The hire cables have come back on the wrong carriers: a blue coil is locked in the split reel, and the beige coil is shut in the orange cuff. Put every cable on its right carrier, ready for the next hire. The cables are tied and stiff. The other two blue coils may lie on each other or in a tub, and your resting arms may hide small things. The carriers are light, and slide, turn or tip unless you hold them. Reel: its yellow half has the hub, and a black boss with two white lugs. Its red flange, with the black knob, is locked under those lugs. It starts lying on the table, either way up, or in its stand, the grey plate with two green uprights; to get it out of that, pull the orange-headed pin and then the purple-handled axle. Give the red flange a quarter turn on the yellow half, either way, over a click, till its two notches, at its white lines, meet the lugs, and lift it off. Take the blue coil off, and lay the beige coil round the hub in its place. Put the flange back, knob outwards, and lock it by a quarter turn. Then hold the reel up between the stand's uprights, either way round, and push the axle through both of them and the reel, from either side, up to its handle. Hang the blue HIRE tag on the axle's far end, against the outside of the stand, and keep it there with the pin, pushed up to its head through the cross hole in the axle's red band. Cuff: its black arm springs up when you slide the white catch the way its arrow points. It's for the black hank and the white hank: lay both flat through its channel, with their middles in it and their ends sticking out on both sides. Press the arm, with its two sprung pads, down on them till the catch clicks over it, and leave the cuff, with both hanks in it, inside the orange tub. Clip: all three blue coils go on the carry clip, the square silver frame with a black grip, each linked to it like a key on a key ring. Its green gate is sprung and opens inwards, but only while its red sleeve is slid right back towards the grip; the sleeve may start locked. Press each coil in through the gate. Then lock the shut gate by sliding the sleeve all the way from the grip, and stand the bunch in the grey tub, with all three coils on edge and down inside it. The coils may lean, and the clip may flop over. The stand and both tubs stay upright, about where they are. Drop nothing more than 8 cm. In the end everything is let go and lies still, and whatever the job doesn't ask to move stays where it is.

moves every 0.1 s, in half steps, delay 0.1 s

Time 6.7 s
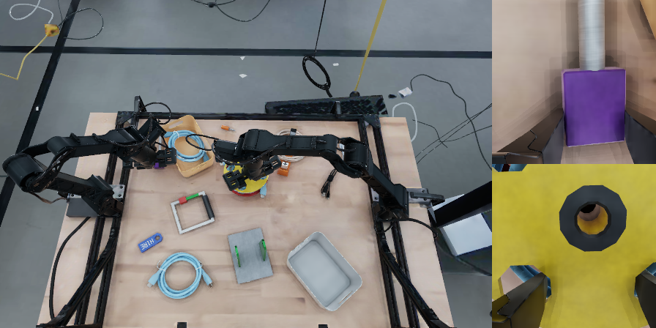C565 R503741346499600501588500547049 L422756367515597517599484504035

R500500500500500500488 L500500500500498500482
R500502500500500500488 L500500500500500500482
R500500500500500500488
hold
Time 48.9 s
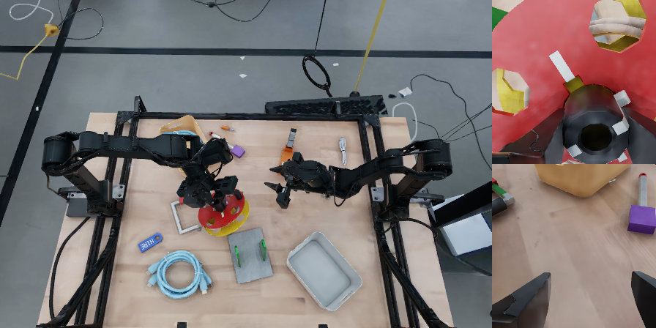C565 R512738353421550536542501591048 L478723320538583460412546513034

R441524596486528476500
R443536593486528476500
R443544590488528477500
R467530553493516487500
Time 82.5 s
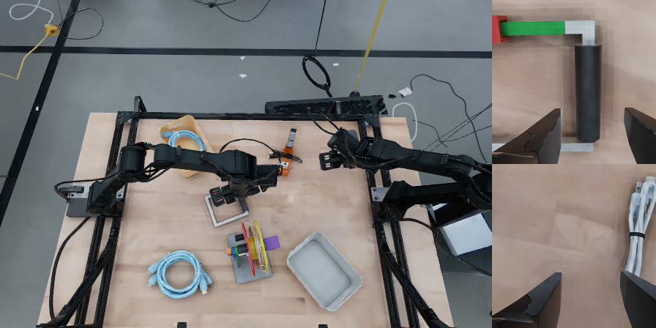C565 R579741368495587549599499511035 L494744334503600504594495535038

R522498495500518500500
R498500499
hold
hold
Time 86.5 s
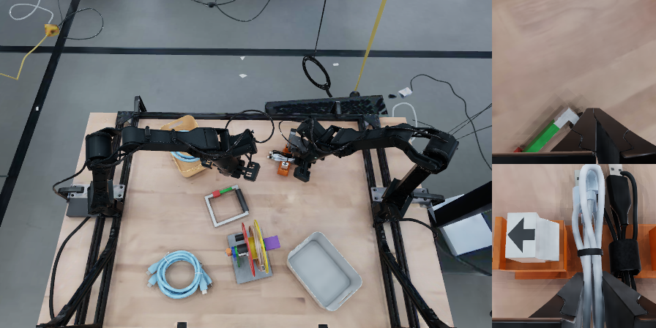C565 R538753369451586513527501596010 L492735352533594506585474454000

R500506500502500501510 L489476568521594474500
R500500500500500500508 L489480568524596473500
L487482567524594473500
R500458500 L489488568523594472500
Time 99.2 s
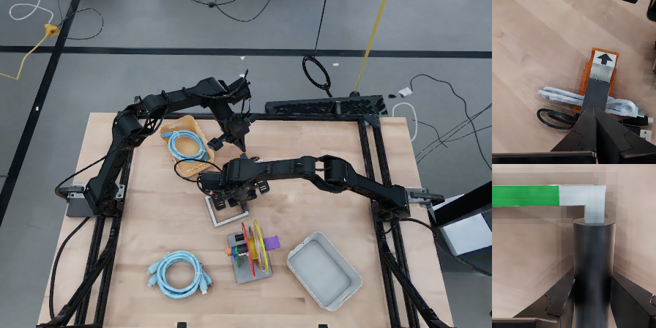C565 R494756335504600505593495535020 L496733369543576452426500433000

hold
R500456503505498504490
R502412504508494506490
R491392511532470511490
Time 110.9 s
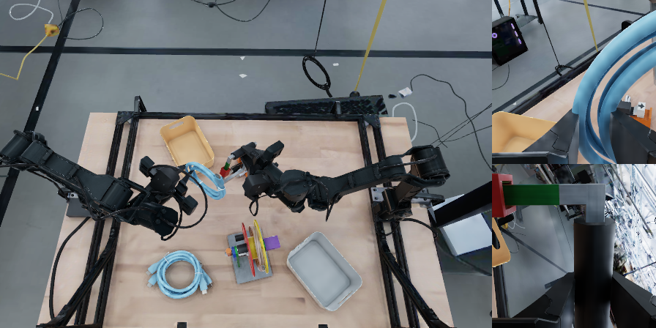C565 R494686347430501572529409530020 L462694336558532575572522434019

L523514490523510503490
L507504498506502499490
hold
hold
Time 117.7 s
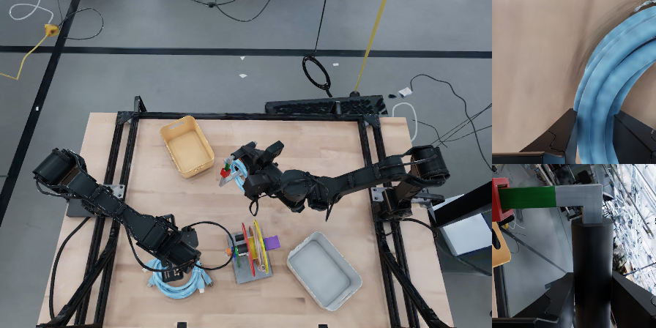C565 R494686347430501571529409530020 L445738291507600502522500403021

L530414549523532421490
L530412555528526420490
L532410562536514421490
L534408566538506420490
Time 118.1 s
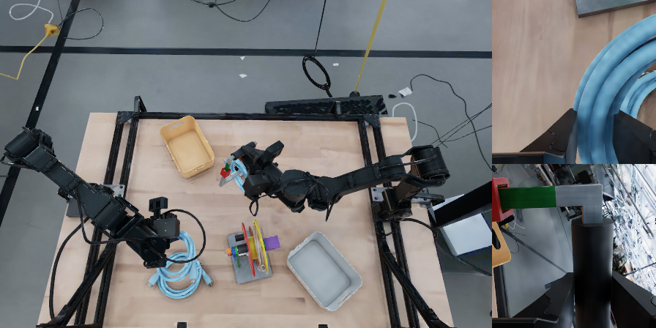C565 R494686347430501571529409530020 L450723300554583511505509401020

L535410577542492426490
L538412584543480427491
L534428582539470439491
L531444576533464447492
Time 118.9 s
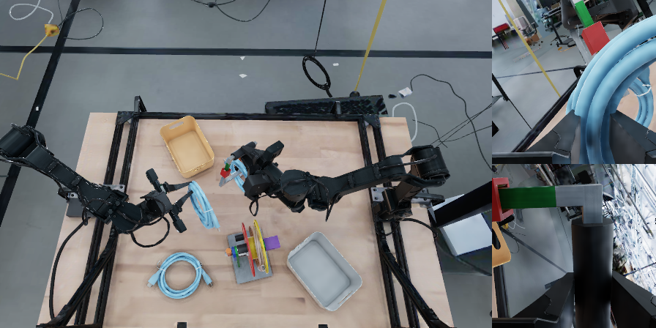C565 R494686347430501571529409530020 L465697330579506561556536425017

L514490537506474487490
L503498513501490496490
hold
hold
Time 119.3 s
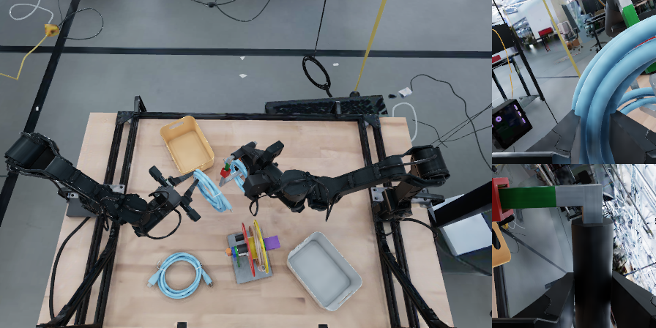C565 R494686347430501571529409530020 L466696334571500570566534433017

hold
hold
L517506517501498498490
L536516532
L541518538503498497490
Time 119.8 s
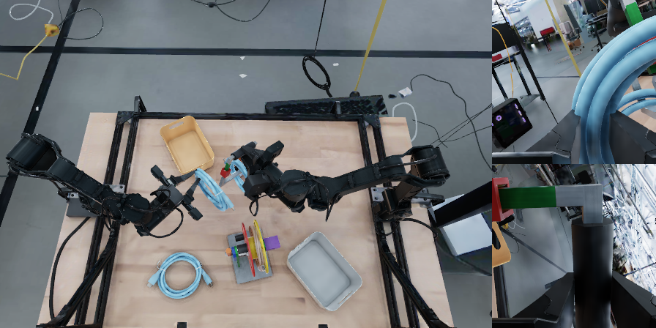C565 R494686347430501571529409530020 L469698338570499571567534434017

L538518536
L533518532
L530516529
L527518527
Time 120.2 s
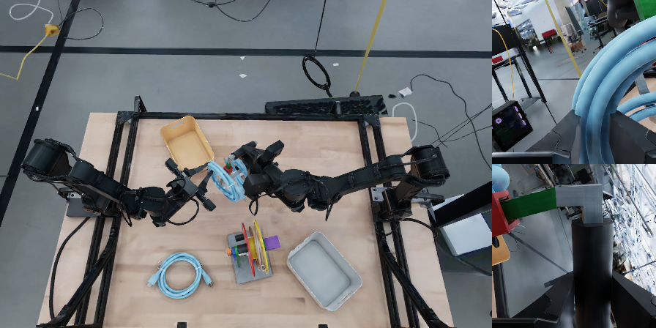C565 R495686348431501572529409529020 L476702344570498571568534435017

L526522526
L517532517
L510540510
L502544501
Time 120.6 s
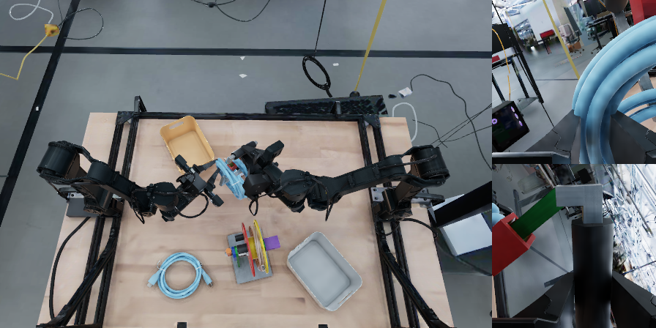C565 R495686348431501572529409529020 L480707347570498571568533434017

L497546500
L498526499
L498508499
hold
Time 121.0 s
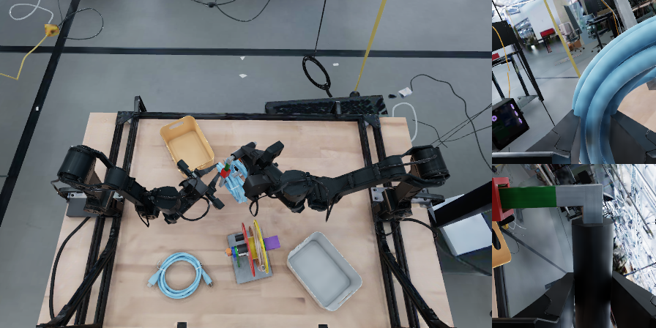C565 R494686347430501571529409530020 L480713347570498571568533434017

hold
hold
hold
L500500500501500498517
L500500500501500498517
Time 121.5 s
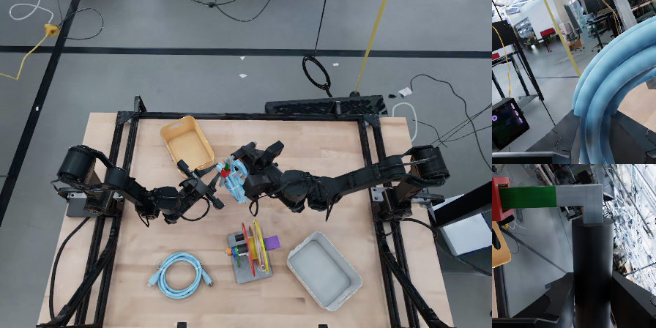C565 R494686347430501571529409530020 L480713347570498571568533434018

L500500500500500500513
hold
hold
hold
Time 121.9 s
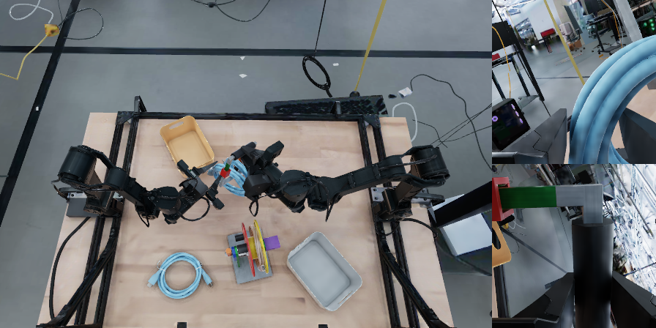C565 R494686347430501571529409530020 L480713347570498571568534434032

hold
L465504464500500503500
L430508428
L429512419485522509500
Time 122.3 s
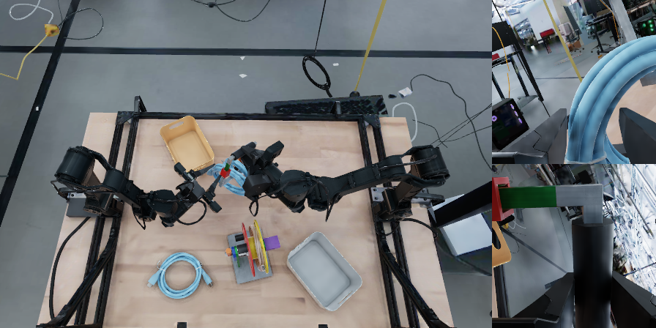C565 R494686347430501571529409530020 L473714340570498571567534434032

L445516428474544513500
L459526436467548519514
L465520438465540518514
L466520440461532525509
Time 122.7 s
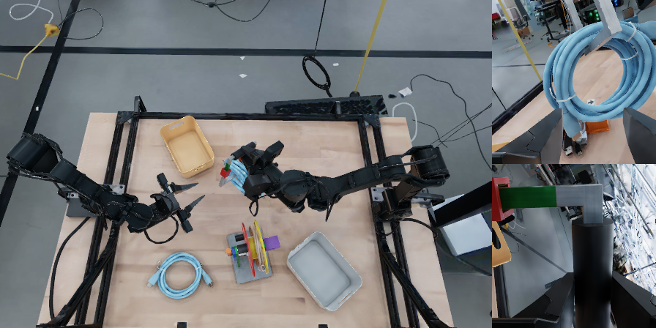C565 R494686347430501571529409530020 L464717327586520548543525413044

L466524434454530532500
L457528422444522547500
L452534413436516557500
L446536408436502569500
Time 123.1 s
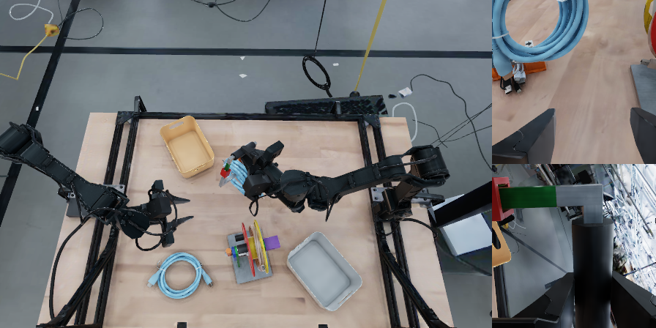C565 R494686347430501571529409530020 L457721314582552524526503403046

L448534409439490576500
L446530410450474581500
L445532415459462583500
L447530419473454584500
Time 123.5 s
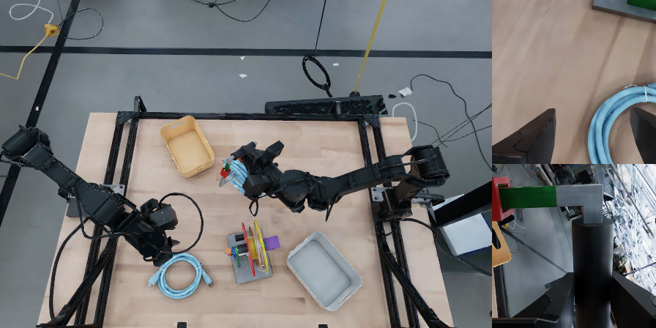C565 R494686347430501571529409530020 L446728297542591503542483411046

L446528423482446583500
L467514455493468551500
L490504484497488516500
hold
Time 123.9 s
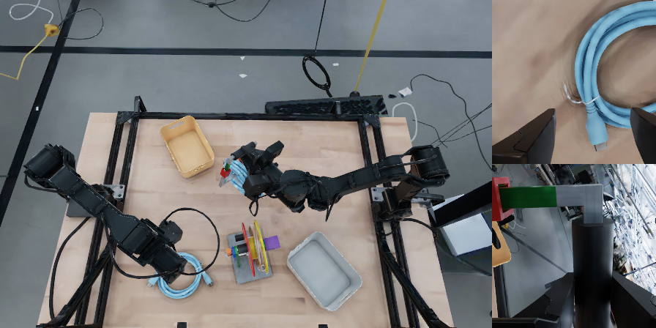C565 R494686347430501571529409530020 L438732285499600498569499428046

hold
hold
hold
L497544497500502503500
L497588497
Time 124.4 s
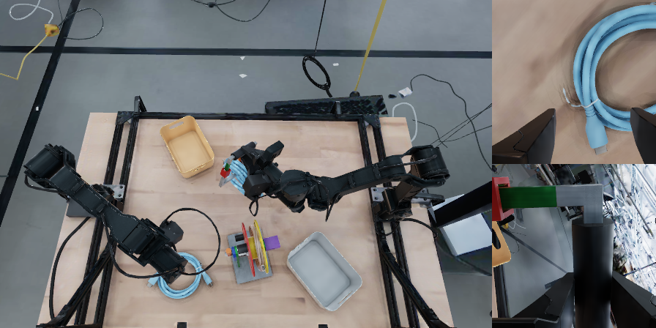C565 R494686347430501571529409530020 L438735285500600499569499428046

L494602498
L497590497
L498568499
L498552499
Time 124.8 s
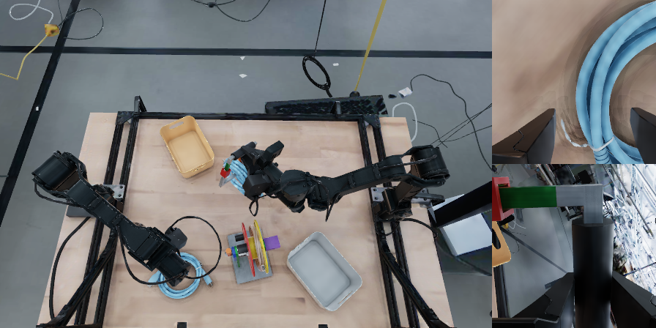C565 R494686347430501571529409530020 L438752284499600499568500427046

L500526497502500501462
L498508499500500503462
L501500498500500500474
L502500501500500500490
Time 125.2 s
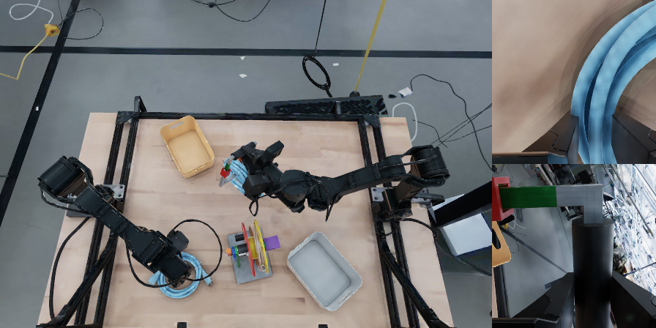C565 R494686347430501571529409530020 L438756284498600499568500427019

L499500502500500500490
L499500502500500500490
L497460503
L498420506503500497490
L517400529508522465490
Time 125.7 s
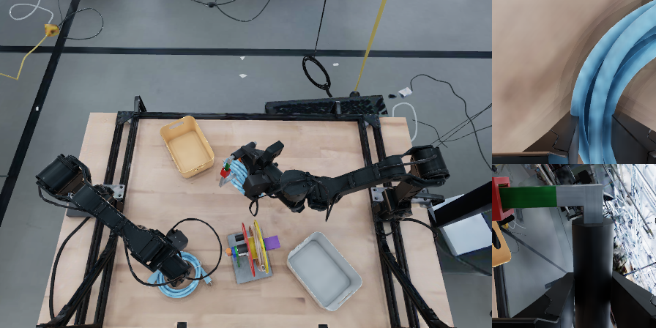C565 R494686347430501571529409530020 L437752285498600499568501427018

L534402553509544435490
L545404565518552420490
L546402568528548420490
L545402572540534422490
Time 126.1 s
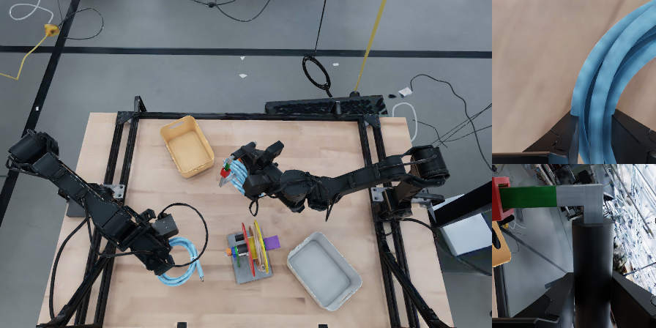C565 R494686347430501571529409530020 L444732294539592503542485411018

L545404575547524420490
L545408578557510423490
L546412583562496426490
L542424582560480441490
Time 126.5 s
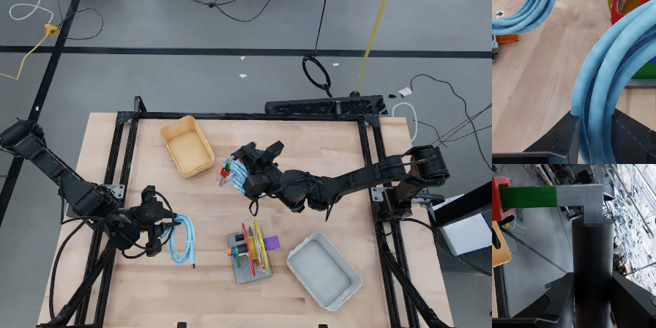C565 R494686347430501571529409530020 L453714309582554519522501402018

L538436580556468450490
L535450572546462462490
L530460565540460473490
L529464562532454482490
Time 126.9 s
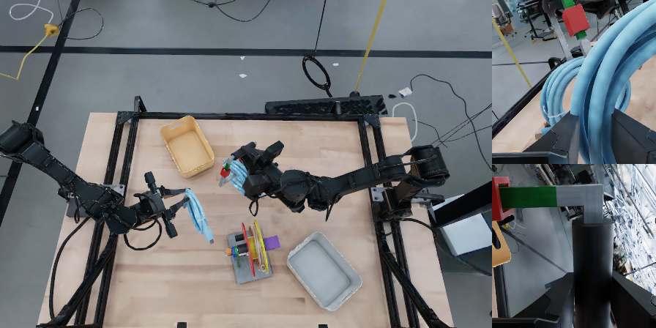C565 R494686347430501571529409530020 L461702324586513549545527415018

L531466566526446487490
L519478541513466493490
L505492517504488498490
hold
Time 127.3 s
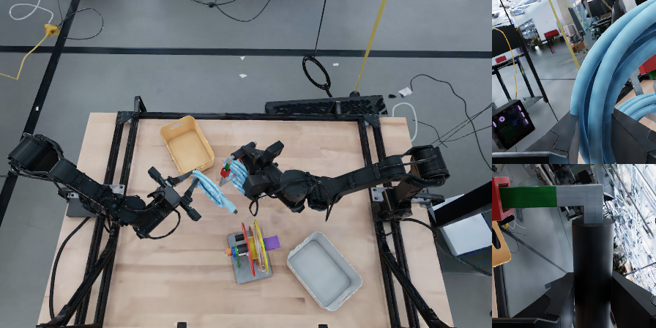C565 R494686347430501571529409530020 L466696334570498571568534435018

hold
hold
hold
L516508515
L535518530
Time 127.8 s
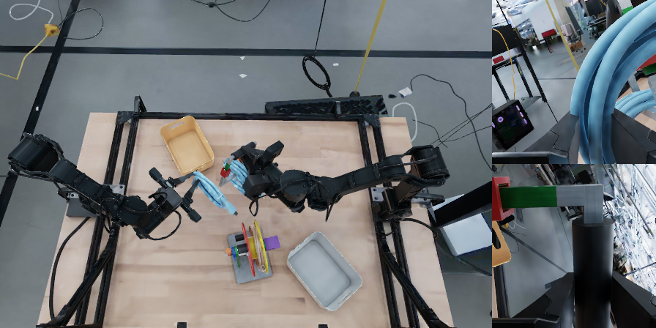C565 R494686347430501571529409530020 L467697335570498572568534435018

L543520539
L541518538501500498490
L535518533
L532516531
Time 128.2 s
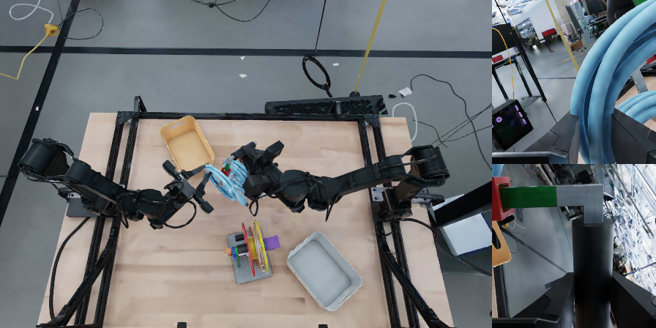C565 R494686347430501571529409530020 L474701342570498572568534435018

L529518528
L527520527
L518530519
L511540512
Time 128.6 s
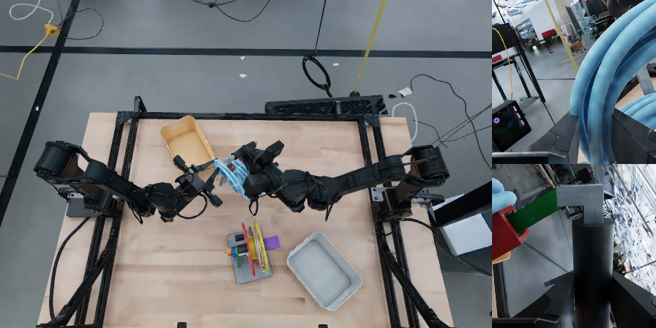C565 R495687348431501572529409529020 L480705347570498571568533435019

L503548503
L497548500
L497532500
L498512499
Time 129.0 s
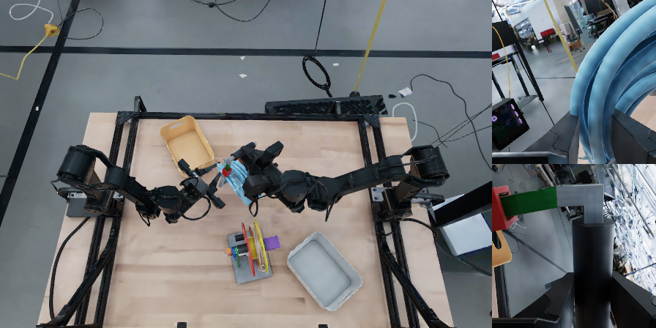C565 R494686347430501571529409530020 L480713348570498571568533434018

hold
hold
hold
hold
L499500502500500500515
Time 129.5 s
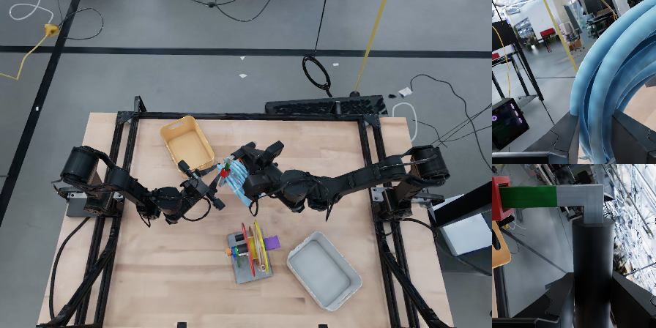C565 R494686347430501571529409530020 L480714347570498571568533434018

L500500500500500500515
L500500500500500500512
hold
hold
